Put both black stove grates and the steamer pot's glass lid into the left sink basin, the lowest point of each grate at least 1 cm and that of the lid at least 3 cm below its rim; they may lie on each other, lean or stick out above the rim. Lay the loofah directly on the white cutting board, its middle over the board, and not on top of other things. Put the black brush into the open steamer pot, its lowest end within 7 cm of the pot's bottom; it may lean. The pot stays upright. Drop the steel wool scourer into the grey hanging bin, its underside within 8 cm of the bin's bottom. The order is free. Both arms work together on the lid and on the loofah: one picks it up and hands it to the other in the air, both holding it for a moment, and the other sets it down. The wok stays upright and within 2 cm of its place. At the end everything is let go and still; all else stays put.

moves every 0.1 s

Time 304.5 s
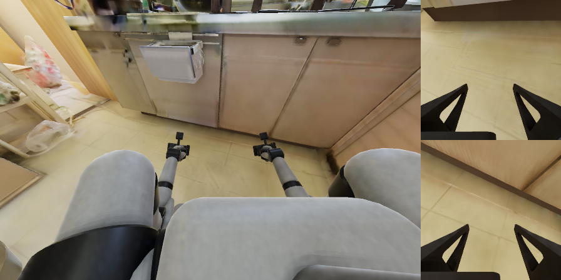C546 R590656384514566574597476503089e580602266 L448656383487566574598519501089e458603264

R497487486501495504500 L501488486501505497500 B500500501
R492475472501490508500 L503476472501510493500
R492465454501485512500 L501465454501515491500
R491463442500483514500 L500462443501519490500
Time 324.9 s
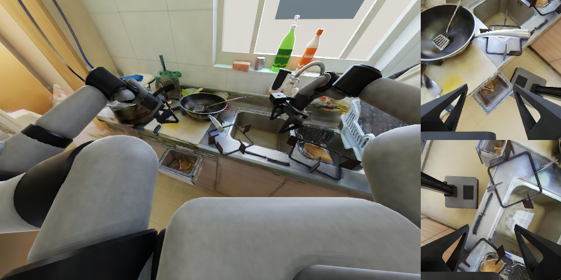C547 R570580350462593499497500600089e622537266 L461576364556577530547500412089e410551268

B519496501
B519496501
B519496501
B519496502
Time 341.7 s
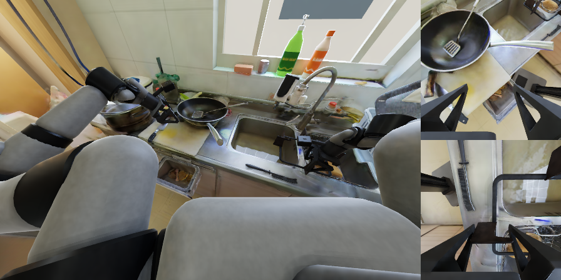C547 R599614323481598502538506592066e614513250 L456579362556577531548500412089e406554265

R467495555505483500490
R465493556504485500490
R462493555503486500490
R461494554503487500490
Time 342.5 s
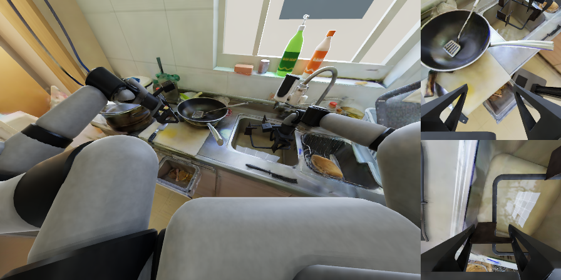C547 R579622357483599499508503600066e613550273 L456579362556577531548500412089e406554265

R492533514503497501490
R496541509
R496541510503499501490
R495534513504498501490
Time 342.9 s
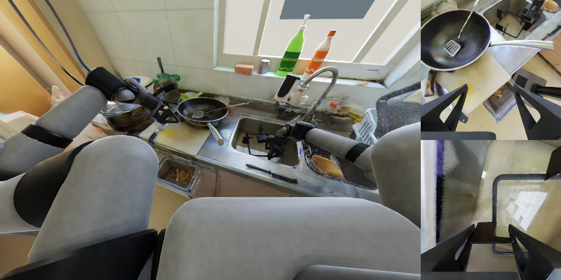C547 R580643357484599497508504600066e609561276 L456579362556577531548500412089e406554265

R493529514504498501490
R494521513504499501490
R494515513504499501490
R495507513505499501490
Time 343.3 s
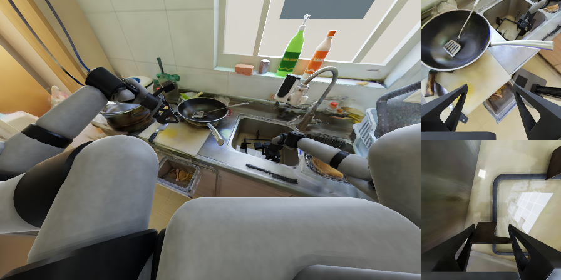C547 R579655358484599498508504600066e605568278 L456579362556577531548500412089e406554265

R496503513504499501490
R497499509503499501490
R496496507
R497494507502499501514
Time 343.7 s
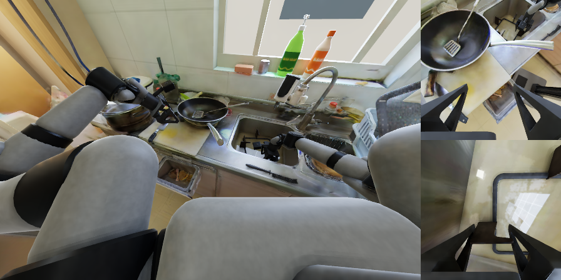C547 R579656360484599499507502600066e603570278 L456579362556577531548500412089e406554265

R497494506502499501514
R497494506502499500513
R497493506
R498495504
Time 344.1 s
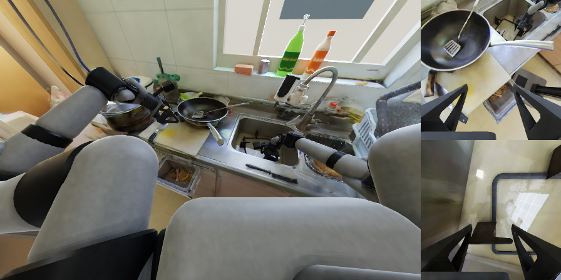C547 R579656360484599500507501600078e603570279 L456579362556577531548500412089e406554265

R498496503
R499497502
R499497502
R499498501
R499498501
hold
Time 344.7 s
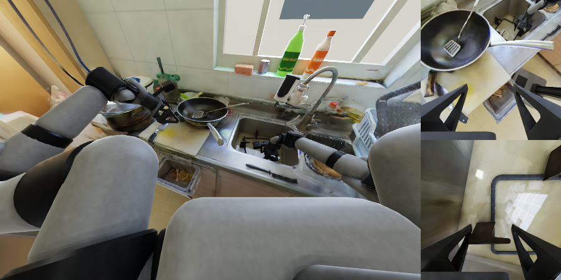C547 R579656361484599500507501600078e603570279 L456579362556577531548500412089e406554265

hold
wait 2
R501492499
R502485499
R505473499
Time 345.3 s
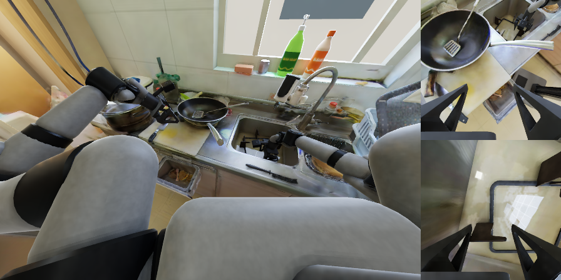C547 R577652362483598502505499600078e604568278 L456579362556577531548500412089e406554265

R510466498
R509454498
R509447497
R519448495499506499500
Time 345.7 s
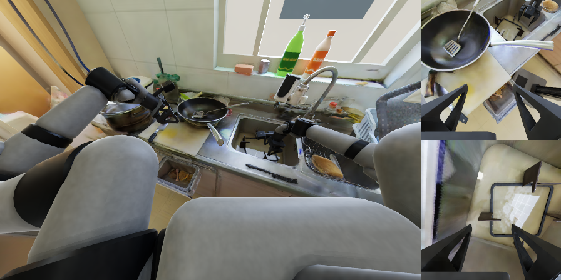C547 R579634362483598502506499600078e610558276 L456579362556577531548500412089e406554265

R530453493499511499500
R549468486499519498500
R561480482498525498500
R571486482499528497500
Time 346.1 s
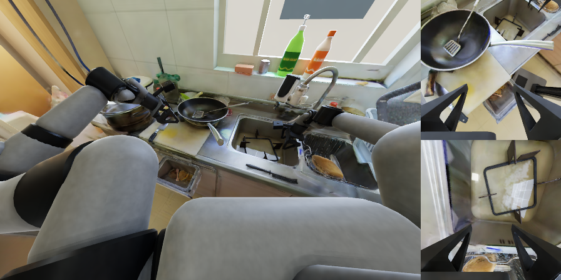C547 R597620358485599507533498594078e615545270 L456579362556577531548500412089e406554265

R570490479498529498500
R570496479498530498513
R568500480499529498513
R561514481499529500508
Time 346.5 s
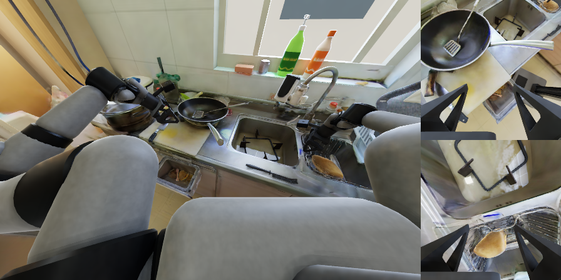C547 R621618353490599511564498577089e618538265 L456579362556577531548500412089e406554265

R556523481498529501500
R545527483498525501500
R532526487499520502500
R515515493499511502500
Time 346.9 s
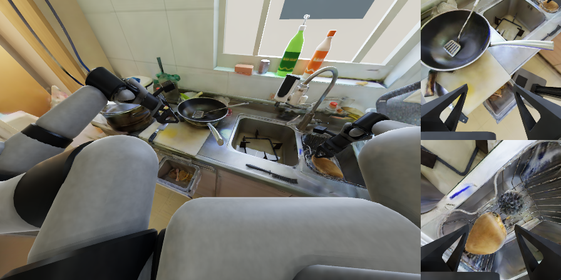C547 R642628346494599513587499548089e618543265 L456579362556577531548500412089e406554265

R503505497499504502500
R498499500
hold
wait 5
R498505496
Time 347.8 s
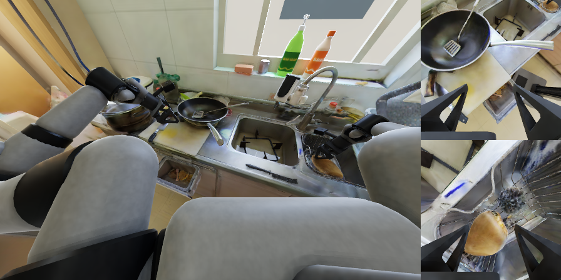C547 R642629346493599513589500546089e618545265 L456579362556577531548500412089e406554265

R497511493
R497520493
R498526494
R498525496
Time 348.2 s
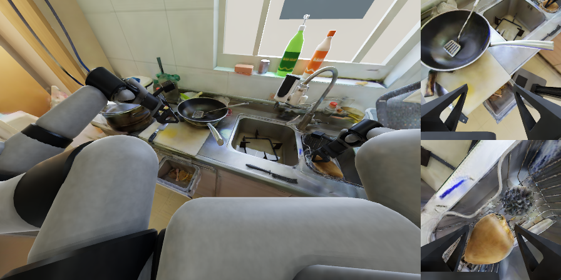C547 R641636345492599513589501546089e617548265 L456579362556577531548500412089e406554265

R499524497
R503518494
R504513492
R504509492
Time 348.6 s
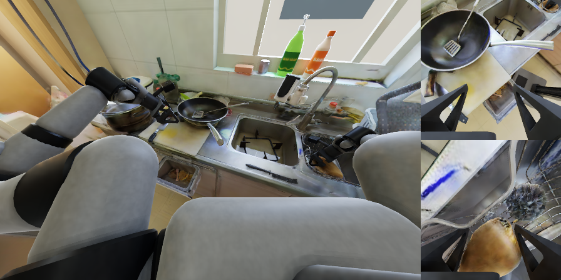C547 R640642344492599513588501547090e617551265 L456579362556577531548500412089e406554265

R503508491
R504505493499500499495
R503503494499500499495
R502502496499500500492
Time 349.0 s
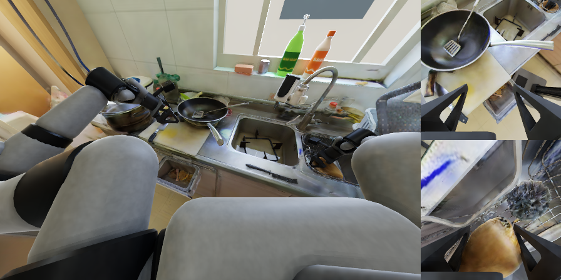C547 R641643343492599513588501547085e617551265 L456579362556577531548500412089e406554265

R502502496499500500492
R502502497499500499492
R502502497499500499492
R502501498500500499495
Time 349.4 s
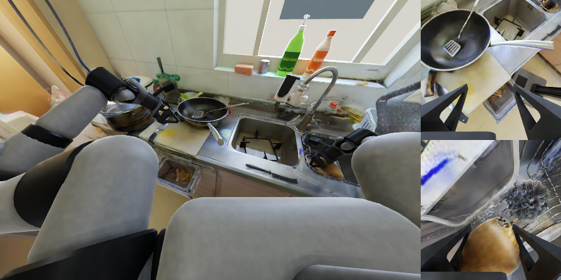C547 R641643343493599513588500547081e617551265 L456579362556577531548500412089e406554265

R502500498500501500495
R500501498500500500506
hold
hold
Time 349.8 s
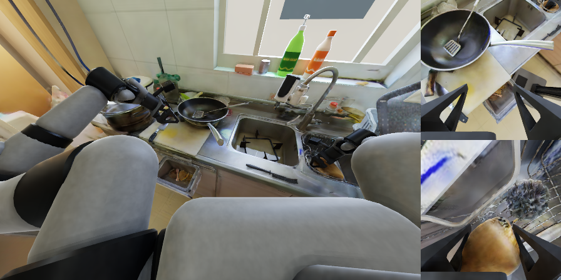C547 R641643342493599513588500547081e617551265 L456579362556577531548500412089e406554265

hold
hold
R500493499 L510497503503502497500
R501487499 L520496507505503493500
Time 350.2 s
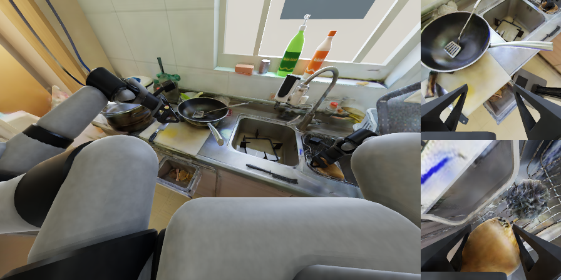C547 R642642342493599513588500547081e617550264 L458578363558575531547501412089e407555266

R505476498 L531495511508505488500
R508469499 L538494513509506486500
R509458500 L540493515510506485500
R507449502 L540493516510506485500
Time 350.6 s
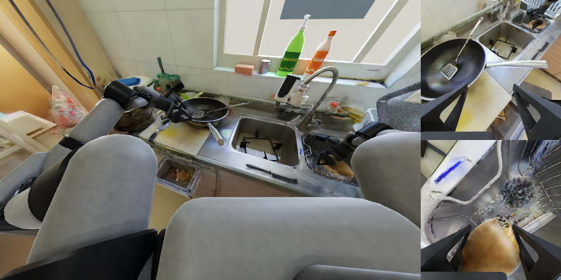C547 R644632340493599512589500546081e619542262 L473578368574559534539503408089e412566269

R499445506503501502500 L540491516510506485500
R492445508505502504500 L540492515510506485500
R477454514510504509500 L541488515511505485500
R467461520515506513500 L542489513511505485500
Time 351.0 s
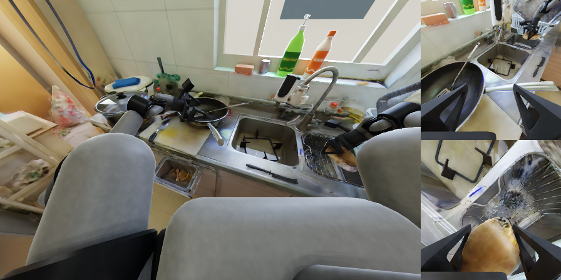C547 R637614344483596522591507542081e618529259 L490576373587537533532509406089e420577274

R460467524519507515500 L544489511511505485500
R458468525520508516500 L544489511510504485500
R457467526520509516500 L543489510510504485500
R456467527521509516500 L543489509510504485500
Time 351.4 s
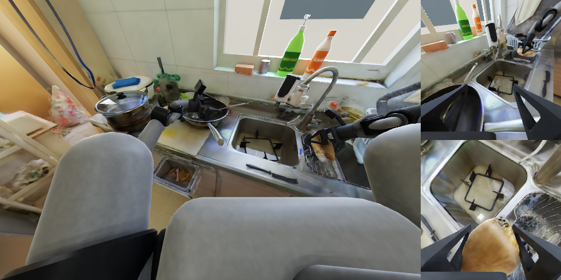C547 R618604353465579550592520533081e617520255 L508573377594514531529516406089e432586279

R453468527521509517500 L537489508509504487500
R452470527520509517500 L532491507507503489500
R450471528519509518500 L517493505504501494500
R447472528519509518500 L506494501
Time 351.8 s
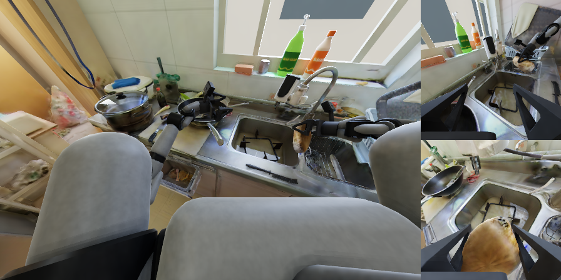C547 R600594363458552574590534527080e616520254 L518572379596500528527519406089e441591282

R444473527519509519500 L500496501
R443473527519508519500 L500497501
R448469527519509519500 L500497501
R450467525518509520500 L499497501
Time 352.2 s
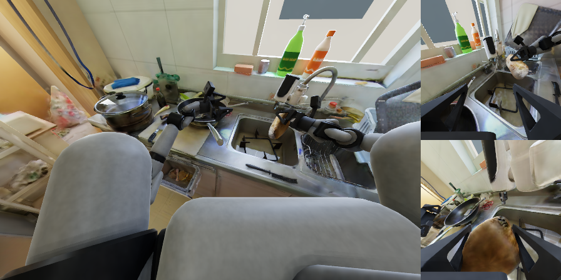C547 R579582374460518590582550527080e617529259 L518571379596500528527519406089e441591282

R452465523517509521500 L499497501
R454461523516509522500 L500498501
R455459523516509522500 L500498501
R456457524517509521500
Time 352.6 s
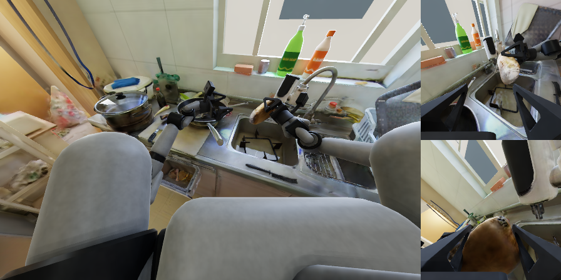C547 R562570383473487596569567528080e615547268 L518571379596500528528520406089e441591282

R461460521516508518500e477553530
R468466517513507515500e474544528
R482480509507503509500
R492488503503500503500
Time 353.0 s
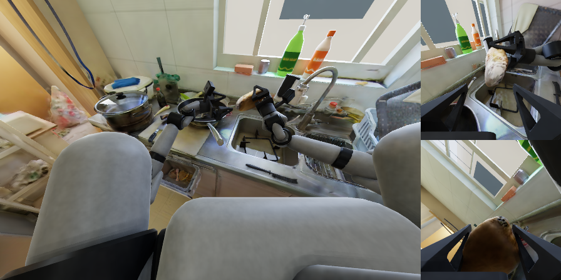C547 R551561388484472594558574533080e607562276 L518571379596500528528520406089e441591282

R500491501
R501491501
R501491501
R501491501
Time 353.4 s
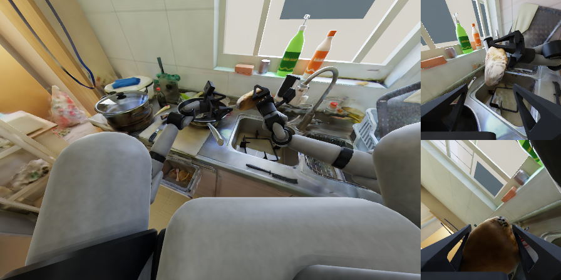C547 R552561388484471594559574533080e607562276 L518571379596500528528520406089e441591282

R500495500
R500496500
R500497500
R500497500
R500497500
R500498500
R500498500
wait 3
L509499504
L519498509
L529497510499501500500
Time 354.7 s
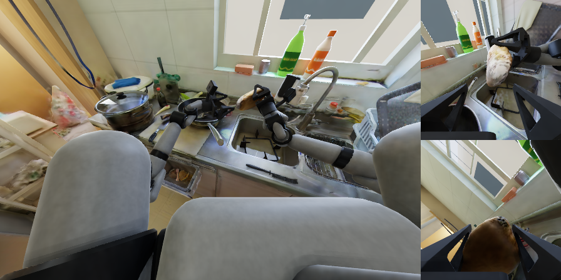C547 R552560388484471594559574533080e607562276 L522571382596500529528520406089e443590285

L533496510
L531496510
L530497507
L526497505
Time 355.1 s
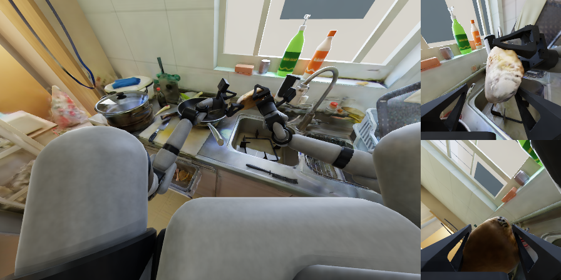C547 R552560388484471594559574533079e607562276 L533571386596501529528520406089e450588290

L522497504
L512497503500501500495
R499499500500500500506 L506498500500501500495
L502498499500501500492
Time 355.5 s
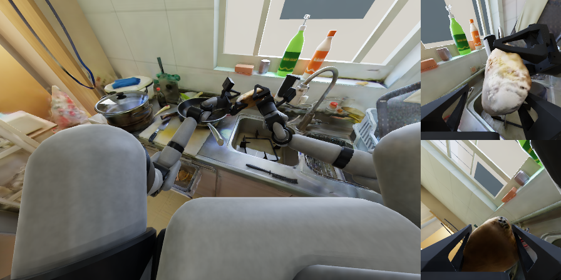C547 R552560388484471594559574533078e607562276 L537571387596501528528520406083e453587292

L502499498500501499492
L502499499500501499492
L502499498500501500492
L501499499500500500492
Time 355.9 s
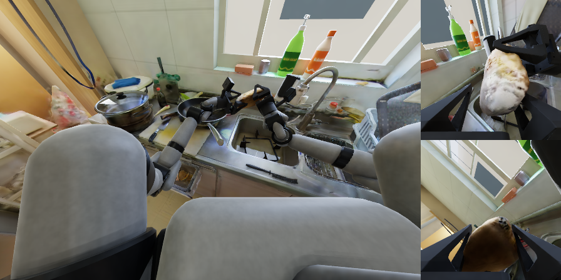C547 R552560388484471594559574533078e607562276 L537571387596500528527520406072e453587292

L501500499500500500492
L501500499500500500492
L501500500500500500495
L501500500500500500506
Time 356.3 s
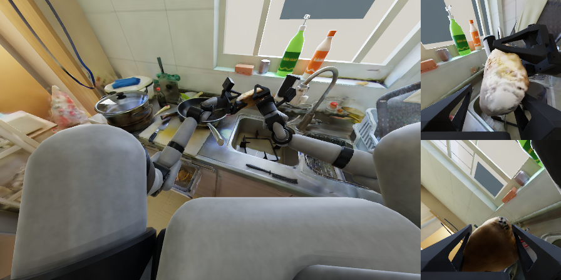C547 R552560388484471594559574533077e607562276 L537571387596501528527520406072e453587292

hold
L501498499
L501498499
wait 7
R501499500500500500514
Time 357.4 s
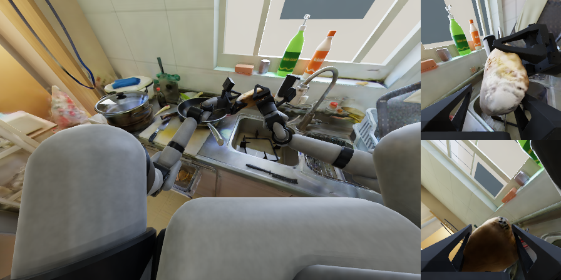C547 R553560388484471594559574533079e607562276 L538571387596501528527520406072e453587292

R500499500500500500514
R500499500500500500509
hold
L499499501
L499499501
L499500501
hold
R501502493
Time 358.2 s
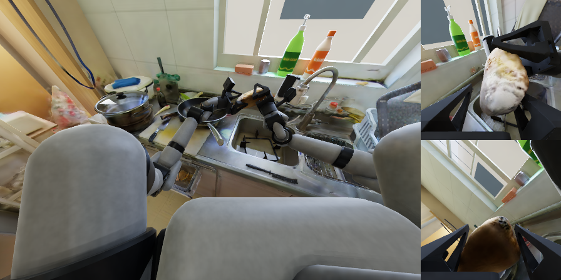C547 R553560388484470594559573533089e608562276 L538571387596500528527520406071e453587292

R503504486
R505506477 L482500498505499504500
R504511472 L465501495510498508500
R510515473498499498500 L443504493516496512500
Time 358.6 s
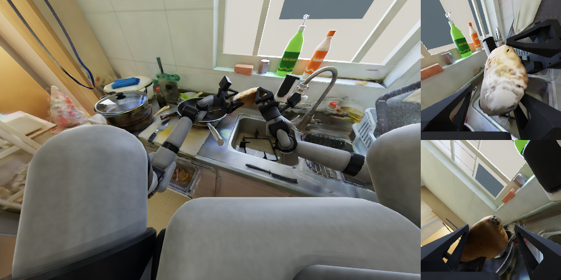C547 R554562379484470594559573534090e611559271 L530568385596503529527532409071e447587289

R517517476496499496500 L434510491518495515500
R530522484493497491500e516460479 L431513489519495516500
R538527490489495488500e515451479 L433511487519495516500
R547528494488496485500 L435511483518495515500
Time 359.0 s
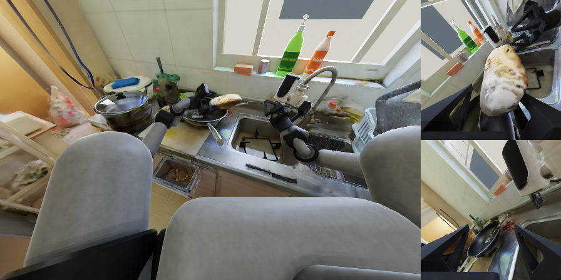C547 R565572372475483595566569529090e617546263 L502570381591512539524562425071e432587278

R548525495489495484500 L436512480518495514500
R548528495487494484500 L437514478518495513500
R551527495487495484500 L438514478518494512500
R550519493489495485500 L440516480517494513500
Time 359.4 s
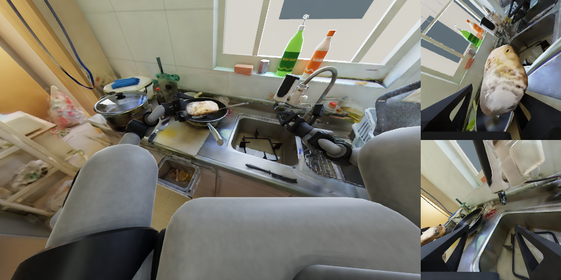C547 R583585370466508594578558524090e618531257 L476573373585515550516584448071e422586264

R550516491489495486500 L441519482515495514500
R551512488489494487500 L443528489513494518500
R551510486489494487500 L443537494510493521500
R552509485489495487500 L448540497509493521500
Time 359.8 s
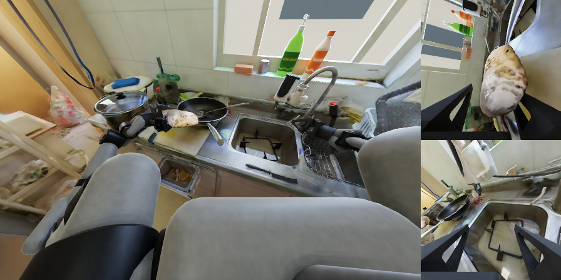C547 R603592365461530587586546522090e617522254 L453584369575526560495594466071e419586257

R550510484490495487500 L448540500508492521500
R550510484490494487500 L462536501506494517500
R549513483488494488500 L475531503505496512500
R548517484488495488500 L491525505503498505500
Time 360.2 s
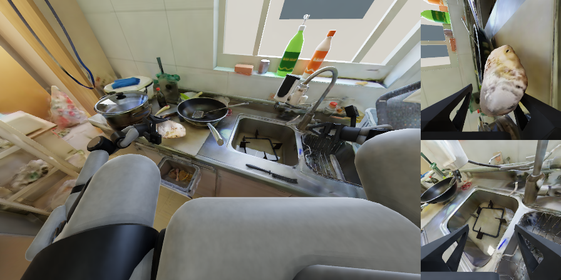C547 R624596359462550578591533524090e616519254 L439600369563537568476593472071e421589256

R545520485488495488500 L500522507
R537531489487496488500 L508518508
R529540493487497488500 L509518509
R523550496487498488500 L506515508
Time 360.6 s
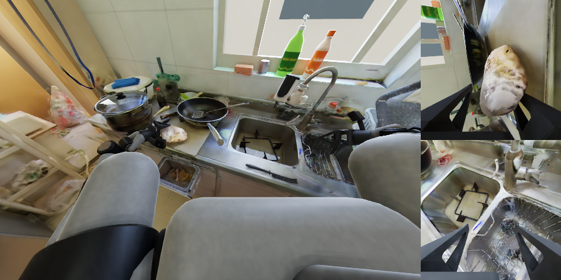C547 R640608355470570565595518525090e618527257 L441609372562537569476593472071e424591259

R522554497487498488500 L506512506
R523553498487499487500 L503507503
R522552497487499488500 L502504500
R516544499490499491500 L501503499499501501521
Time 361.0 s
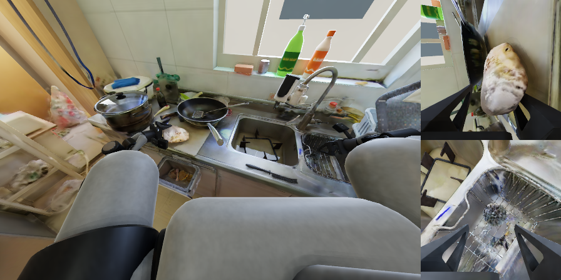C547 R652629354485586550597502525090e619545262 L441611374562536569477593473074e425592260

R510536500492499494500 L501503499499501501521
R501518504496499497500 L501501499500501501512
R498499508
R498493505 L499498500
